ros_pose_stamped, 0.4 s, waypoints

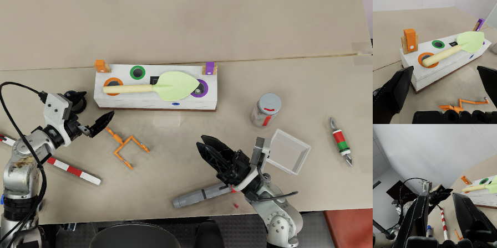R 260 -86 204, 61 75 26, 63 -25 -74, 30. L 363 151 128, 72 -61 -33, -58 -79 20, 86. Camera 79 -54 924, 29 0 -96, 1 -100 0
right_pose: {position: {x: 0.2598, y: -0.0855, z: 0.2036}, orientation: {x: -0.607, y: -0.005, z: -0.507, w: 0.612}}
right_gripper: {position: 0.0305}
left_pose: {position: {x: 0.3632, y: 0.1506, z: 0.1283}, orientation: {x: 0.792, y: -0.197, z: 0.517, w: 0.258}}
left_gripper: {position: 0.0856}

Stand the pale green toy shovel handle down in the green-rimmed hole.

right_pose: {position: {x: 0.3481, y: -0.0825, z: 0.1310}, orientation: {x: -0.691, y: 0.215, z: -0.442, w: 0.530}}
right_gripper: {position: 0.0223}
left_pose: {position: {x: 0.3644, y: 0.1505, z: 0.1315}, orientation: {x: 0.789, y: -0.200, z: 0.521, w: 0.257}}
